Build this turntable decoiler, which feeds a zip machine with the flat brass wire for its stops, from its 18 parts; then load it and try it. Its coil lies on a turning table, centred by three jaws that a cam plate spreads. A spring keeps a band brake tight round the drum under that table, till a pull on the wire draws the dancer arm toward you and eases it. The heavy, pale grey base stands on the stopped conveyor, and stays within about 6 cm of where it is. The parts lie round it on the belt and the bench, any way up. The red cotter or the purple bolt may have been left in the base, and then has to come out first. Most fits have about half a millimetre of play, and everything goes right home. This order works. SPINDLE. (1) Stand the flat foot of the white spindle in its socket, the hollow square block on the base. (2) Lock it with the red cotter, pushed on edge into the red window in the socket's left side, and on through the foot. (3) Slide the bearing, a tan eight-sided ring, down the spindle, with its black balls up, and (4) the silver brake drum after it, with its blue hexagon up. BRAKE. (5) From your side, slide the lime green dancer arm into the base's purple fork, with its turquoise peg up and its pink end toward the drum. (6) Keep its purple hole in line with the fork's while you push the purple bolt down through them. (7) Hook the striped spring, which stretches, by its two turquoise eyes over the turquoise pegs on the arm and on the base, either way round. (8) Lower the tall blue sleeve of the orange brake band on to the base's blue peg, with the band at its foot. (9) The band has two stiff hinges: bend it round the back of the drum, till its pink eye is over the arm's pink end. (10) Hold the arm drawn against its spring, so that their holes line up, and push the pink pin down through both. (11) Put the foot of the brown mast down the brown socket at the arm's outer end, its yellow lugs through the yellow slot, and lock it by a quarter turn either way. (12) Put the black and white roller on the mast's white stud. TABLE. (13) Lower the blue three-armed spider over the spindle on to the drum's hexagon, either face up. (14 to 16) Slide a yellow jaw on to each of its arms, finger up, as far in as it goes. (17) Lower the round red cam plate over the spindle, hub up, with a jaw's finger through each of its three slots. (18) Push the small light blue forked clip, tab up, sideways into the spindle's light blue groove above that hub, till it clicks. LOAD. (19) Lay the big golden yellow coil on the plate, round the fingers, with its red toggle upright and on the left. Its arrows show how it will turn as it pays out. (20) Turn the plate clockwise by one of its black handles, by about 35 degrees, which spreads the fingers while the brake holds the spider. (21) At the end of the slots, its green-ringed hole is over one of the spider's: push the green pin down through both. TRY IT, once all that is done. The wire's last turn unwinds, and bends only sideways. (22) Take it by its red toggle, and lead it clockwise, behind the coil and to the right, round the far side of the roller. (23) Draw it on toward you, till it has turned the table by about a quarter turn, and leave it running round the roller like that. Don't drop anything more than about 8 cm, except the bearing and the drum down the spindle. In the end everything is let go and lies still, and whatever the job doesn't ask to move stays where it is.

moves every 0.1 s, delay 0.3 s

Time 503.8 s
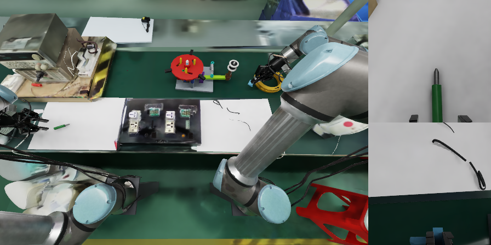C568 R600669381444581481417444507011 L316677317536592513535500406044

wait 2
R501501498499501500490
R503505492494504499490
R506510483485509498490
R510515472476514496490
R513519461467519494490
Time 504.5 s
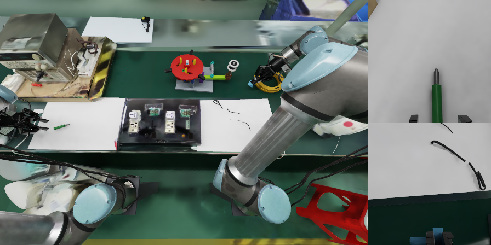C568 R600669381444580481418444509011 L316677317536592513535500406044

R516521454460522491490
R518521448456524489490
R518519445454524487490
R518516446455522486490
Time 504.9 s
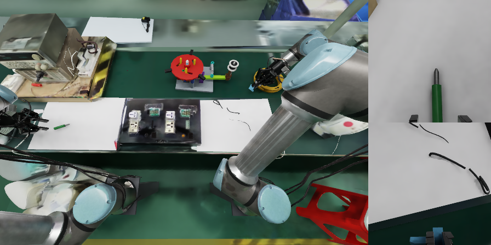C568 R602673375443578473418450527011 L316677317536592513535500406044

R517512450458519486490
R515509458464516488490
R511506468473511490490
R507503479482507494490
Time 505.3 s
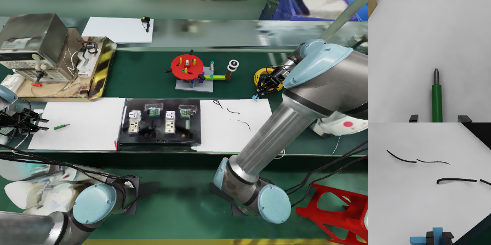C568 R606678362444570456422474557011 L316677317536592513535500406044

R504501488490504496490
R502500494495502498490
R501500497
hold
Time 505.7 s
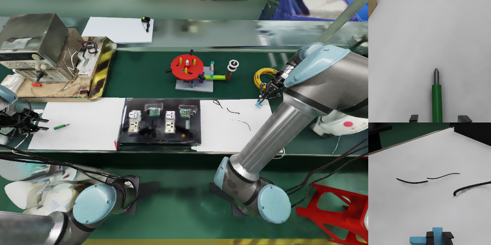C568 R609679354444563446428496569011 L316677317536592513535500406044

hold
hold
R500503500
R500505500
